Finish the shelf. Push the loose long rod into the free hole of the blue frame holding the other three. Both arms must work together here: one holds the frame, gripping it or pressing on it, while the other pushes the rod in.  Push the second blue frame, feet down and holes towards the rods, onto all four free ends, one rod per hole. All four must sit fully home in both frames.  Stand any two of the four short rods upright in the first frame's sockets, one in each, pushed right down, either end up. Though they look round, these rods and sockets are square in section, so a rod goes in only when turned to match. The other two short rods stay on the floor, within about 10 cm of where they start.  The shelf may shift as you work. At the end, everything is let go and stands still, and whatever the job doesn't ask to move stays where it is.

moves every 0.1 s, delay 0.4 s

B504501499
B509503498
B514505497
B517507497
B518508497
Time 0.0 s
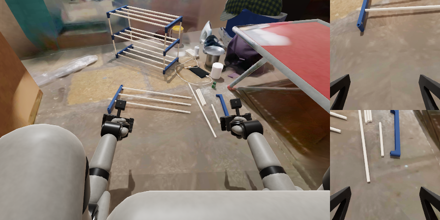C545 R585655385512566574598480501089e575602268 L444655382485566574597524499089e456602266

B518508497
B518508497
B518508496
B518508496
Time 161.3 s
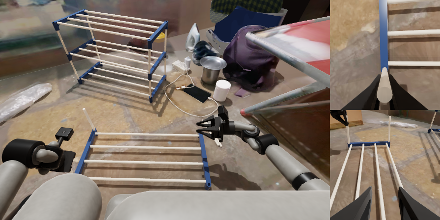C546 R533634356403520516516499599034e593593264 L409645321488593536599514496010e422584228

L496504495502500497491
L496503495502500497491
L496503495503499497491
L496503495503499497491e507505490
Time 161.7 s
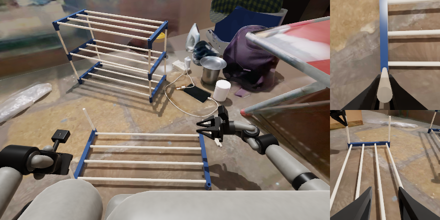C546 R533634356403520516516499599034e593593264 L408646320491592539599511496010e422583225

L496503495503499496491
L497503495503499496491
L496503495503500497491
L496503495503500497491
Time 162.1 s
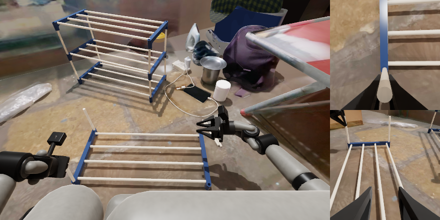C546 R533634356403520516516499599034e593593264 L407646319495590542600507496010e423583222

L497503495503500497491e509506492
L499503496502499497491e510508493
L499502497502499498491
hold
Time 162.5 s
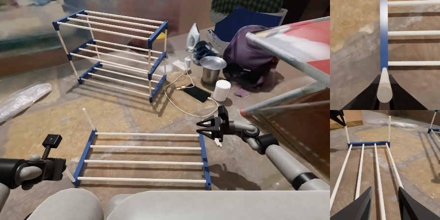C546 R533634356403520516516499599034e593593264 L405647318499589546600503497010e425584219

hold
hold
Le505505498
Le505505499
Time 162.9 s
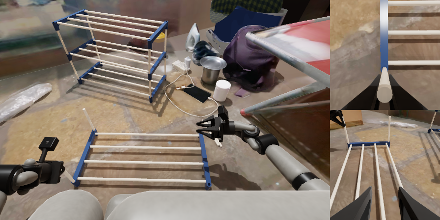C546 R533634356403520516516499599034e593593264 L405647316501588548600501497010e427585217

hold
hold
hold
R500500500500500500466 L499501500500500500540
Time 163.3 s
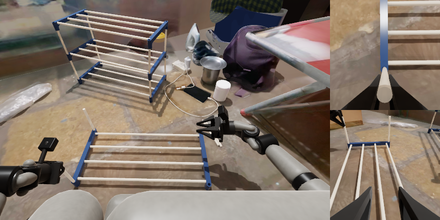C546 R533634356403520516516499599034e593593264 L404648316501587549600500497010e428586216

R500501500500500500466 L499501500500500500540
R500501499500500500480 L499500500500500500538
L499500500500500500517
hold
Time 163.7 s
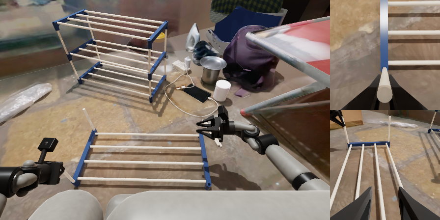C546 R533634356403520516516499599027e593593264 L404648316501587549600500497013e428586216

hold
hold
hold
R503505499496504500500 L500498498
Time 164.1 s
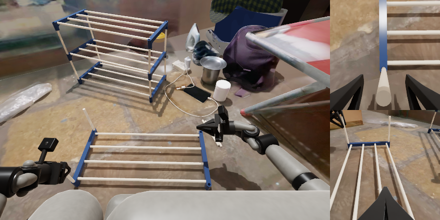C546 R533634356403520516516499599000e593593264 L405648316502587549600499497053e428586216

R506509498493508499500 L500495497
R511518494488515496500 L499488495
R515525491484519495500 L500487492
R516527489482520495500 L501486491e509504492
R518527490482521495500 L502487491e510505492
R518524491484520494500 L500486492
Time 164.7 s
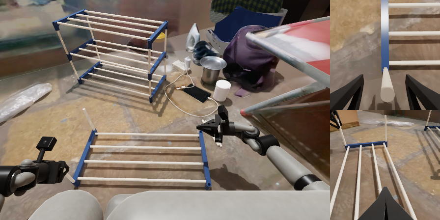C546 R534635356405521522523505597000e595593261 L404645316501587549600501497053e429586216

R517525490484520494500 L498485492
R517526490483520495500 L500486490
R516525490483521495500 L501487490
R516524491483521495500 L502487491
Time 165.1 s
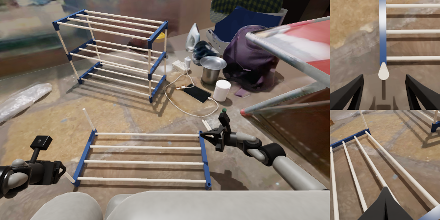C546 R539644353415534541550525583000e599593252 L405639313502587549600499497053e431586213

R515523492484520495500 L502487491
R514522492484520496500 L502486491e507502495
R514522492484521496500 L502486492e507503495
R513520493485519496500 L499487493
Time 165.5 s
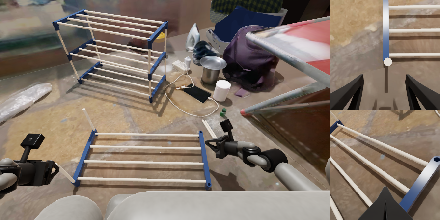C546 R546654349433552553573537557000e599594246 L403633310501587549600501497053e432585210

R511519493486518497500 L498486494
R511515495489515497500 L500490494
R510514495490512497500 L501493494
R507511496493508498500 L502497496
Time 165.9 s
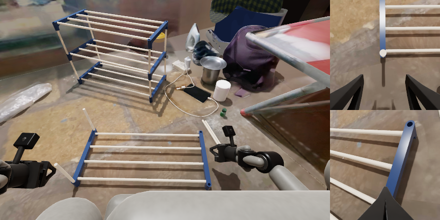C546 R552663346452568555588541525000e593599243 L404627307502587549600499496053e434585208

R505507498496506499500e481510498 L502498497
R504504499498503500500e486508498 L502500498
R502504499
hold
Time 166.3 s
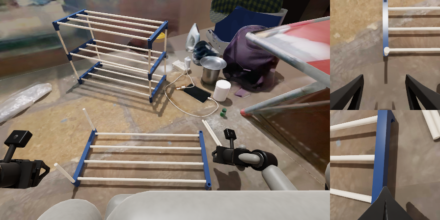C546 R555668344465578552592540502000e585603242 L403622305501587549600501497053e434584207

R502502500
hold
hold
hold
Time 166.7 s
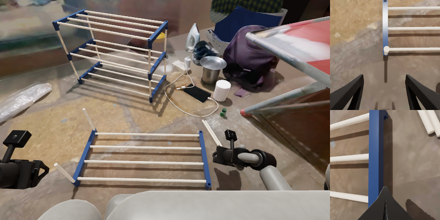C546 R556669343467579551592540498000e581605242 L403622304501587549600501497053e434584207

hold
hold
hold
hold
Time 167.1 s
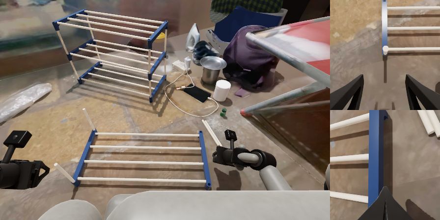C546 R556669344467579551592540498000e581605242 L404622304501587549600500497053e434584207

R498508501
R496515502500500499500
R494524502
R490525504501500499500e484507506
R492520503e482507504
R490512503
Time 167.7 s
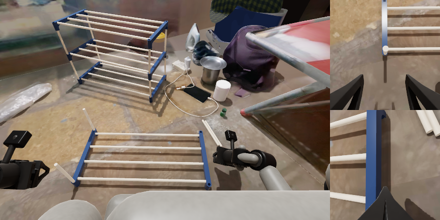C546 R556671343468580551592539497000e580605243 L404622304501587549600500497053e434584207

R492506502
R491504500
R491500502
R492500502
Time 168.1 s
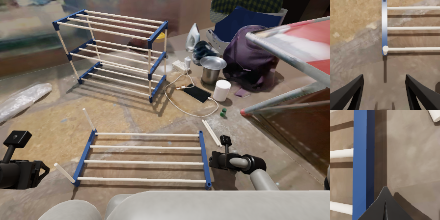C546 R554680344469580551593537497000e576607244 L404622304501587549600500497053e434584207

R493500502e487505499
R493500501e485505499
R491500500
R491501499
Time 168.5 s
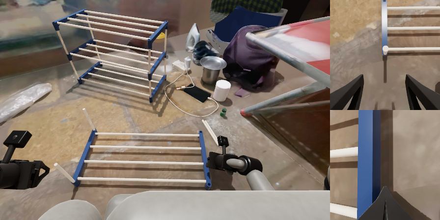C546 R551681344468580551592538497000e574607245 L404622304501587549600500497053e434584207

R498500500
R503500499
R507500499
R510500499e499501498
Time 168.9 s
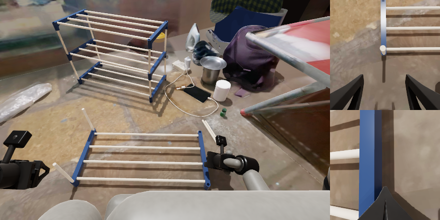C546 R550681345470580552593537497000e571608244 L404622304501587549600500497053e434584207

R511501499e499501498
R507501499
hold
hold
